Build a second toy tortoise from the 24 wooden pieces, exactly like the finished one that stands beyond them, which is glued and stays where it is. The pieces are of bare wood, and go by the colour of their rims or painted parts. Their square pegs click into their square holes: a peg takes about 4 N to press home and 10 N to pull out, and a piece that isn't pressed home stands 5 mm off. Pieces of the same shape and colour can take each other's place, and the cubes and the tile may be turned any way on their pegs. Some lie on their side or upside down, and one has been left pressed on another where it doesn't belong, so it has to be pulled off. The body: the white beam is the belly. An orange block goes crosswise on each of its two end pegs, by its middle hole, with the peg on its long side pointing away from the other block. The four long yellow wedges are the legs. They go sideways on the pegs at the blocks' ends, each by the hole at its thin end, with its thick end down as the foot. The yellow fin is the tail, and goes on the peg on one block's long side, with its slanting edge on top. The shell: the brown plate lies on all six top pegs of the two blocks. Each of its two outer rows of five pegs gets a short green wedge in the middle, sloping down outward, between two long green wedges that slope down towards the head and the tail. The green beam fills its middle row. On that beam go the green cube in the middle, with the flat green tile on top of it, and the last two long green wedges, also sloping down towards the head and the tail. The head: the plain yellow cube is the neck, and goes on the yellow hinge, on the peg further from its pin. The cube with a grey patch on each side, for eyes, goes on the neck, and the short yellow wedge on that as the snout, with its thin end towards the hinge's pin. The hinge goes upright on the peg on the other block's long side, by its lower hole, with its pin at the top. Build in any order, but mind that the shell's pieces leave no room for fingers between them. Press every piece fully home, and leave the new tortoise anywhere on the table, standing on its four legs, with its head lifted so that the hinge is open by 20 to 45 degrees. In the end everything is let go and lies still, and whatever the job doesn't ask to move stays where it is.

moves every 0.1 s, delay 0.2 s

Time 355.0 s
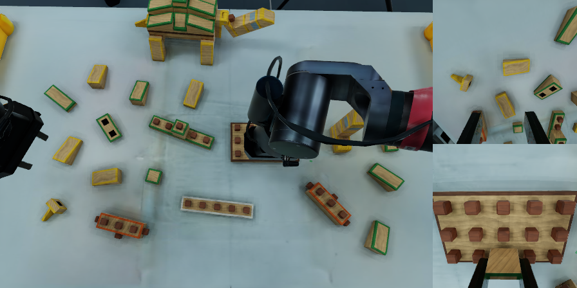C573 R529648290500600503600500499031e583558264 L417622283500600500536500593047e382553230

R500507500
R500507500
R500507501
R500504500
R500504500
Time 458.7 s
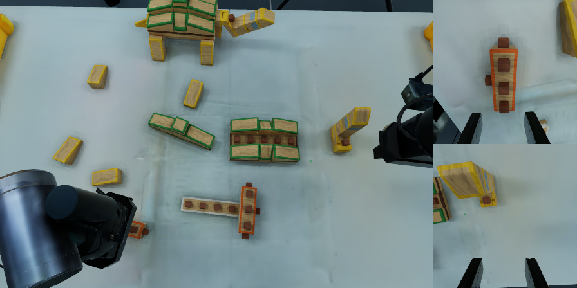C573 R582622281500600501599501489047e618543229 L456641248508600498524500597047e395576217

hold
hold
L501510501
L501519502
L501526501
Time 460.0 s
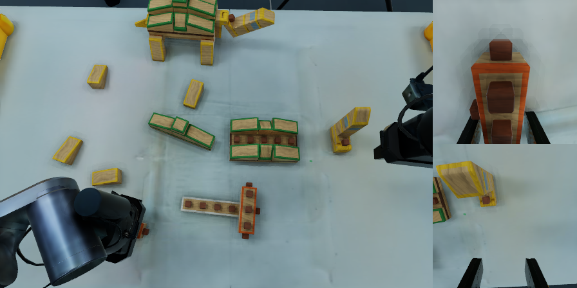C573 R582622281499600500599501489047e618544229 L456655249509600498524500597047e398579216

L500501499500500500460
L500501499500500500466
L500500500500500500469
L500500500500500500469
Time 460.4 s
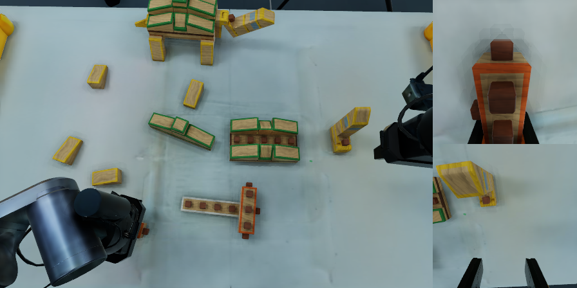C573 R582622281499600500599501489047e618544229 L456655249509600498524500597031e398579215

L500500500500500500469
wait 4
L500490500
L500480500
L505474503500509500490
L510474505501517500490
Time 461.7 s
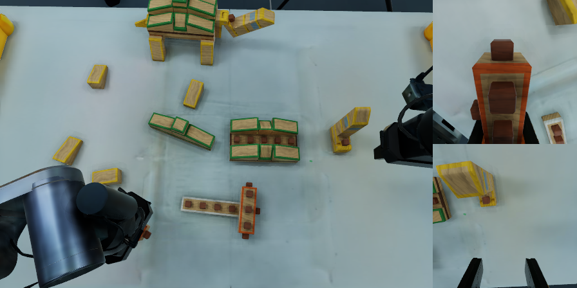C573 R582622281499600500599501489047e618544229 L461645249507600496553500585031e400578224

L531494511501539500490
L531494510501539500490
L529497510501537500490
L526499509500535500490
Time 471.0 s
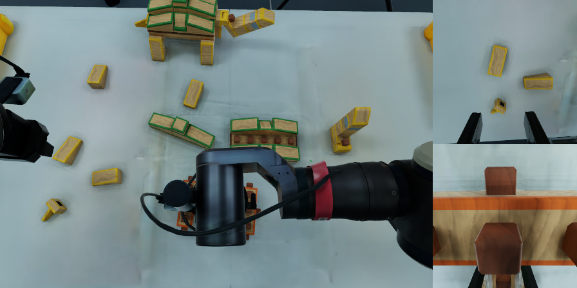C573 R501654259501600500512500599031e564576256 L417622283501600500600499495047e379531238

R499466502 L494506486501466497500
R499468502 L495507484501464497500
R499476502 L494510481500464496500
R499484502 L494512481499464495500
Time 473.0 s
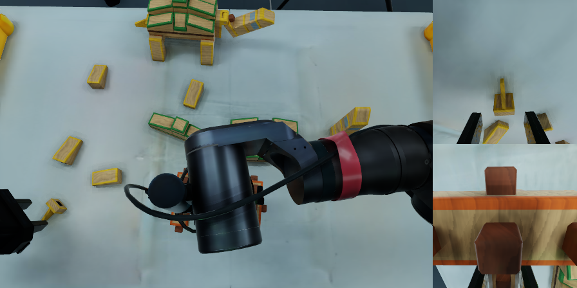C573 R501636260500600500512500599031e565567264 L409644256518597518431499573047e374529218

hold
hold
hold
hold
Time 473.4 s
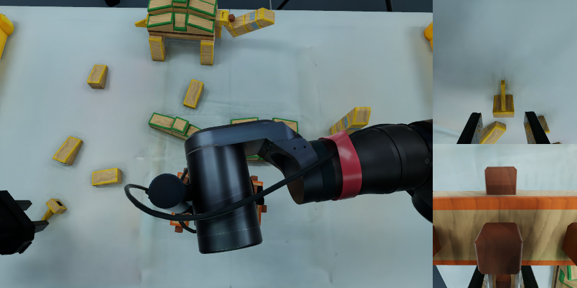C573 R501636260500600500512500599031e565567264 L409645255518596519429500570047e374531217

L501508500
L501515501
L503521502499498499500
L503522503
L503518503
L502514502
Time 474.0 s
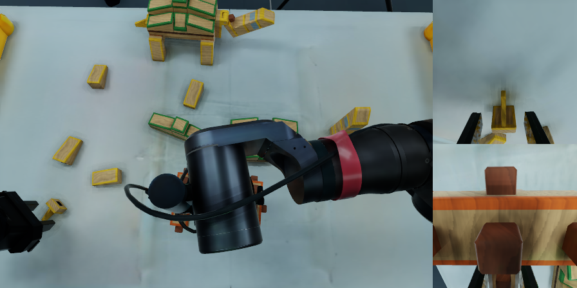C573 R501636260500600500512500599031e565567264 L409651256518597519428500570047e375537215

L501508501
L501503500
hold
hold
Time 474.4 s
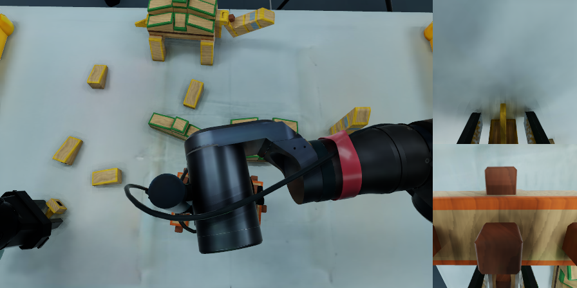C573 R501636260500600500512500599031e565567264 L410655257518596519428500569047e376542215

L500501499500500500460
L500501499500500500460
L500500499500500500466
L500500499500500500486
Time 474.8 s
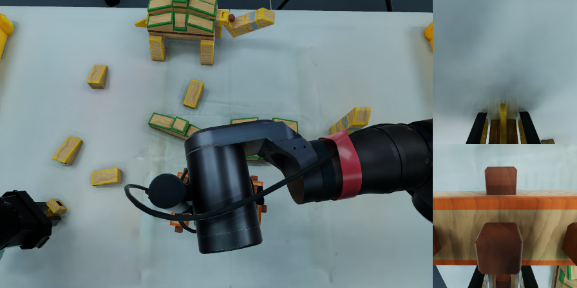C573 R501636260500600500512500599031e565567264 L410656257518596519428500569023e376542215

L500500499500500500495
L500500500500500500495
L500500500500500500495
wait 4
R502498503500506500490 L500489500
R504495507500512500490 L500479500
R508491512500522499490 L510470505500502500495
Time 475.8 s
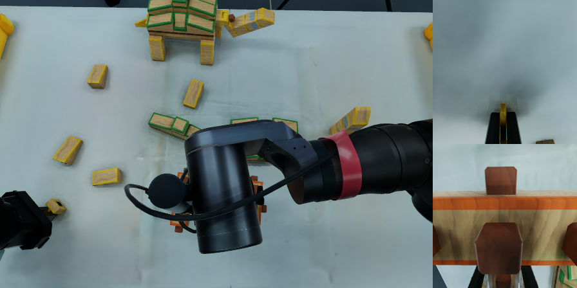C573 R501636260500600500512500599031e565567264 L410656256518596519428500569005e376542215

R511488515500529499490 L521467509500503500495
R513487520500534499490 L538465516501506499495
R514487522500537498490e510493503 L549465520501507498495
R515488524501538498490e509491504 L559468525501507497495
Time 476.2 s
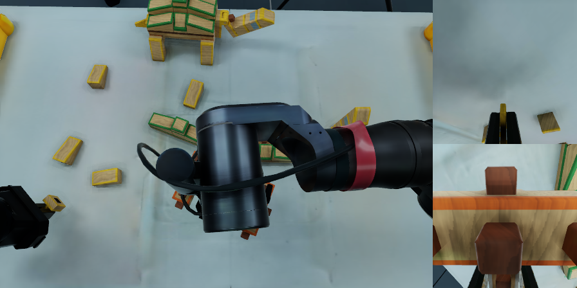C573 R505632265501600500547499588031e568567264 L416644258519597517429502571005e375535217

R516488527502538498490 L562472526501506497495e509542510
R517490528502538498490 L565476526502506496495e516554515
R517492527501538498490 L567477528502506496495
R517493527501538499490e508490504 L567478527501506496495
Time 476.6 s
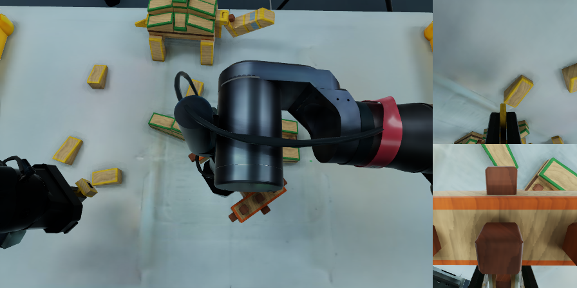C573 R510627274503600500583497556031e572564264 L435634264521597514435503576005e376542221

R517493527501538499490e508487506 L568477527502507496495
R518492529502538498490 L566480526502507497495
R517492528502538498490 L567483526501507497495e553538542
R516495526502538498490 L565489525501507496495e556532537
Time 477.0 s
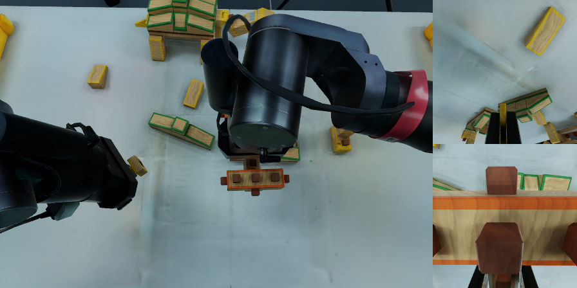C573 R517624284505600499600495503031e575562265 L461625273526596513442505581005e388562234

R516497525502538498490e502490505 L565494524501507496495
R514500522502536498490e501489506 L552498521501505498495
R514500522503534497490 L544497519501503498495
R510502517502528498490 L529498514
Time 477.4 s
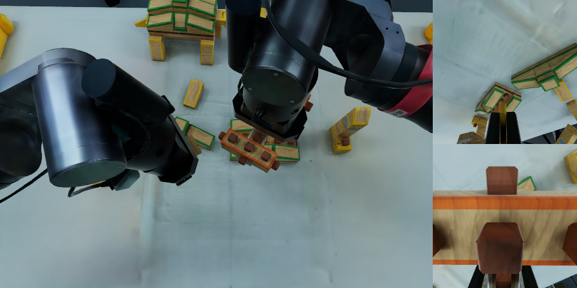C573 R524622296508600498582493443031e576560266 L489621283531594511450507587005e411574250

R507502514502523499490 L520497511
R505501509501516499490e500493504 L509498506
R504501506501511499490e501490505 L504499503
R503500505501505499490
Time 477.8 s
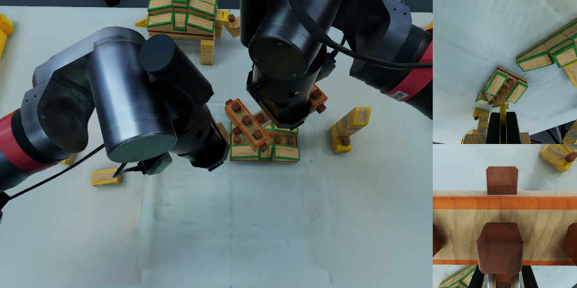C573 R528623303509600498554493416031e575558267 L499621288533594510452507587005e421576256

R502500501
hold
hold
hold
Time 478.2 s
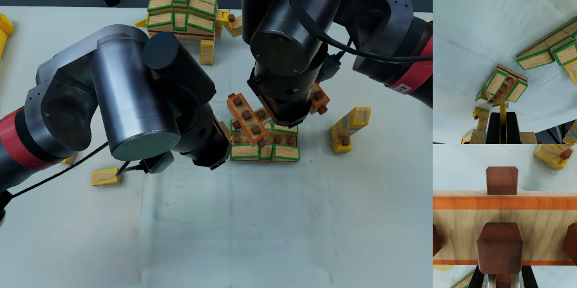C573 R529623304510599498547494412031e576556268 L500621288533594510452507587005e422575256

hold
L503499501
L506498503
L506498503
L505499503
L504500502
L504500502
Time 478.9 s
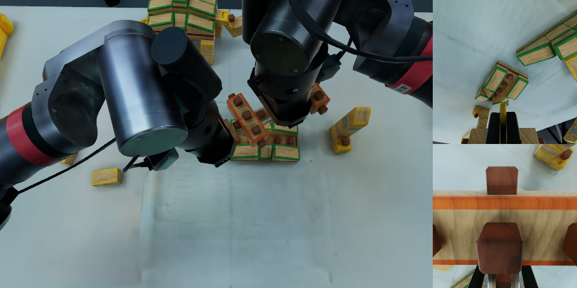C573 R529623304510599498548493412031e576556268 L502620289533594511452507588005e424575258

L503500502
L504499502
L503499502
L501499501
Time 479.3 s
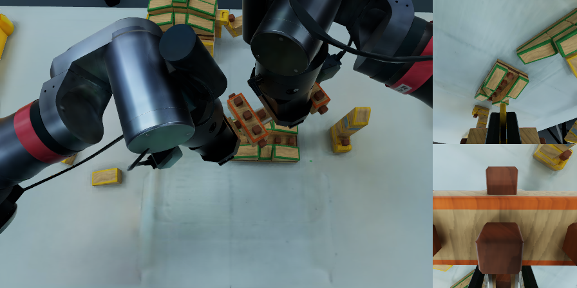C573 R529623304510599498547493412031e576556268 L503620290533594510452507587005e425575258

hold
hold
L502499502
L504499503
L506499503
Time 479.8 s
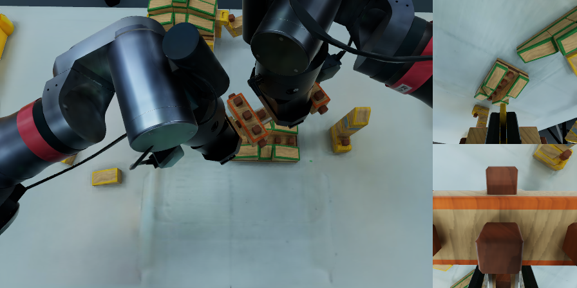C573 R529623304510599498547493412031e576556268 L504620290533594510452507588005e426575259

L505499503
L504499502
L502499501
L500499501
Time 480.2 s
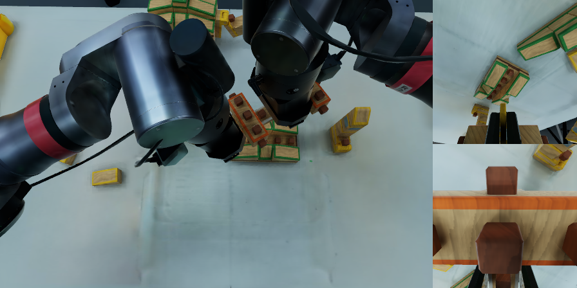C573 R529623304510599498547493412031e576556268 L505620291533594510452507588005e427575259

L499499500
hold
hold
hold
hold
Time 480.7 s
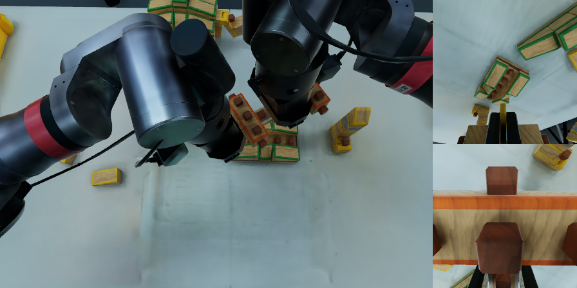C573 R529623304510599498547493412031e576556268 L505620291533594510452507588005e427575259

L499499500501500499540
L500499500501500499540
L499501500500500500533
L499501500500500501513
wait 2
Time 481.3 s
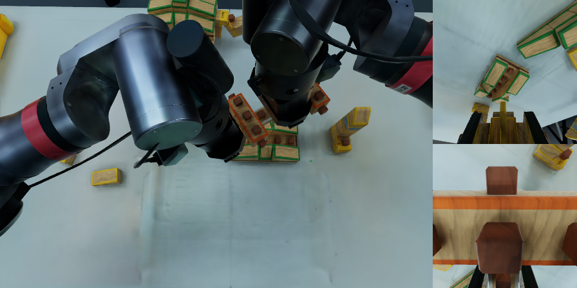C573 R529623304510599498547493412031e576556268 L505620291533594511452507588045e427575259

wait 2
L492495496
L484489492
L465490494497495502500
L452493497495490503500
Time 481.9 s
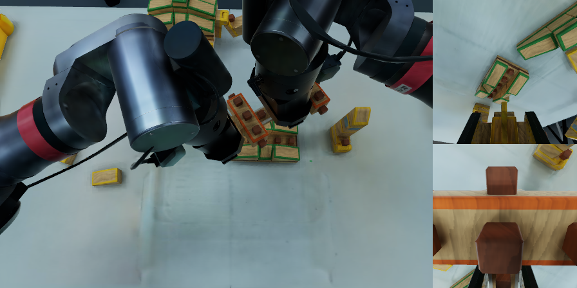C573 R529623304510599498547493412031e576556268 L504618290533594511453506588047e425575258

L439501501494485505500
L432507502493483506500
L430515503493484507500
L431520503495485507500
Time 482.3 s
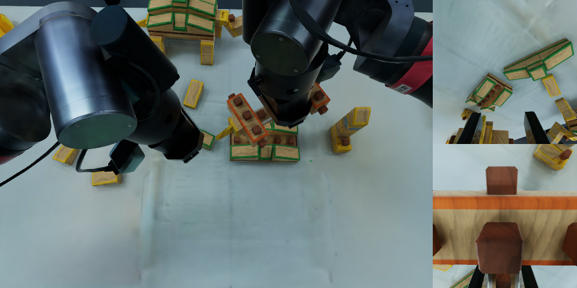C573 R529623304510599498547493412031e576556268 L484617289527596509439510579047e412572254

L432524503495485506500
L431524502495485506500
L432524502495484507500
L432525502495484507500
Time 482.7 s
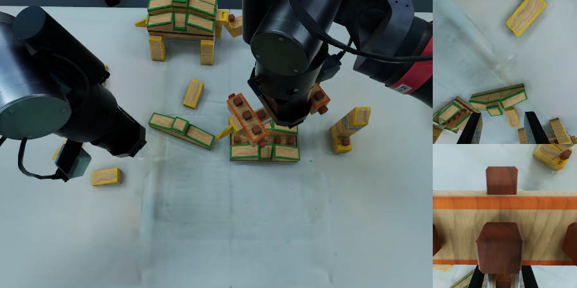C573 R529623304510599498547493412031e576556268 L457625291517598507423509564047e399568245

L437528502495485506500
L440531501496485506500
L451528500497487505500
L459524500497489505500e503508493
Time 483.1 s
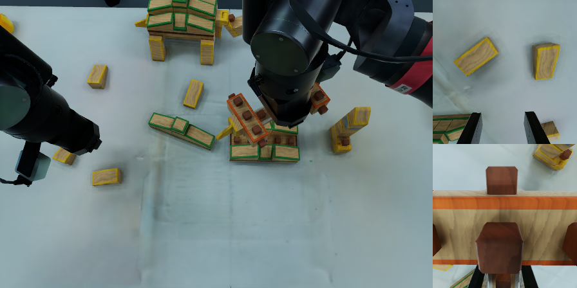C573 R529623304510599498547493412031e576556268 L431635293507600503411505545047e392565238

L472517501498492504500e505508496
L484513500499494502500
L492506501
L497502500
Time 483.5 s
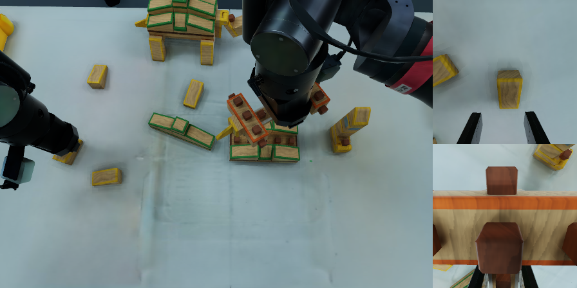C573 R529623304510599498547493412031e576556268 L417644294501600500406500533047e392567236

hold
hold
L499508501
L499515502
L501520500
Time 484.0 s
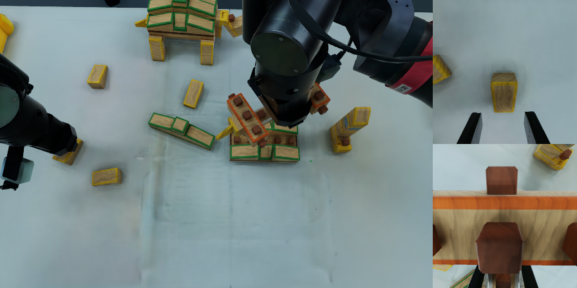C573 R529623304510599498547493412031e576556268 L416645294500600500405500531047e392567236

L501522500
L501519500
L501514500
L501506500
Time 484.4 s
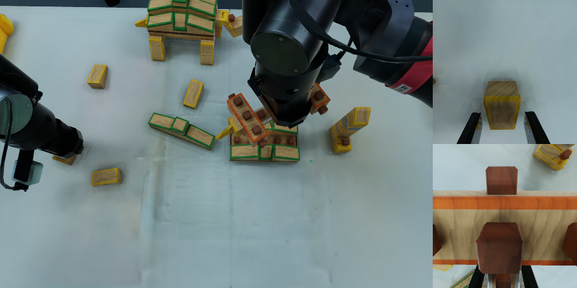C573 R529623304510599498547493412031e576556268 L415654294500600501405500531047e395570236

L500502500
hold
hold
hold
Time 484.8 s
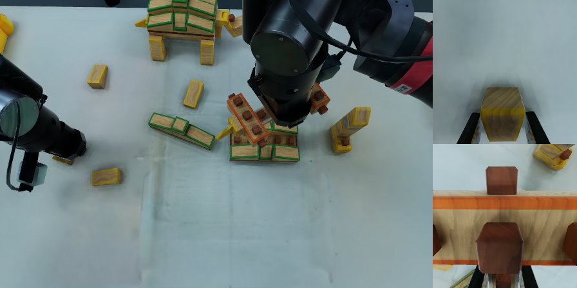C573 R529623304510599498547493412031e576556268 L415656294500600500405500531047e396572236

hold
L501500500500501500460
L501500499500501500460
L500500500500500500466
L500500500500500500469
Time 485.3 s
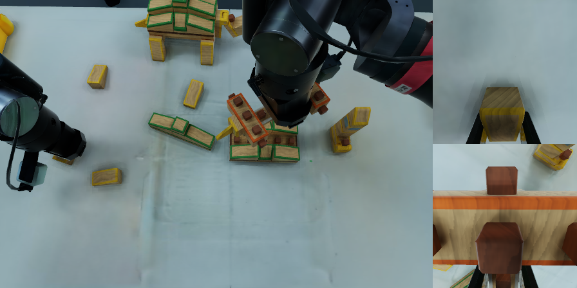C573 R529623304510599498547493412031e576556268 L415656294500600500405500531032e396571236

L500500500500500500469
L500500500500500500469
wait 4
R499500500499506502490 L500490500
R498499500498511505490 L500480500
R497498499495520509490 L506470502502502498490
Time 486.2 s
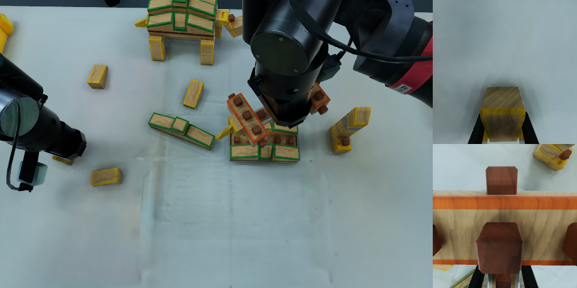C573 R529623304510600498546493412031e576556268 L416656294500600500405500532031e396571236

R498497500494527511490 L513465503503505496490
R498497500491532512490e511500495 L528461506506509493490
R497496499488534512490e510501495 L540458508509511490490
R497496500486534510490 L548459508511513489490
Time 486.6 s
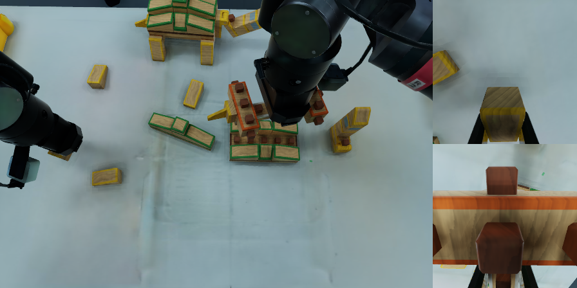C573 R527622304494599490517491402031e578558266 L421644295505600503407503537031e393568235

R496496500485534510490 L548460508512513490490e503505497
R495496499484534511490 L551463509512512491490e508510500
R495496499484533511490 L555465509512511491490
R496498499482531509490 L556465510513511491490
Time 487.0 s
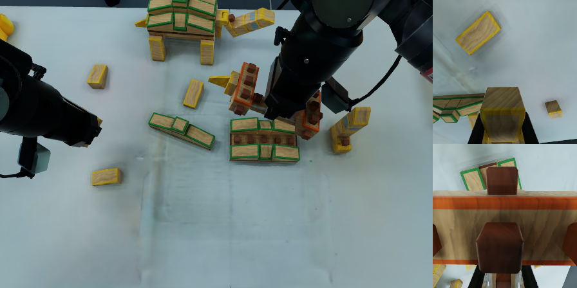C573 R526620303472594479471471409031e581559264 L440627298521596516416510554031e392567235

R496498500481529508490 L556466510513512491490
R496498500483523507490 L557467509513512491490
R497498500486518506490 L557466510513512491490e524515515
R497499499490512504490 L558468509514512491490e528517514
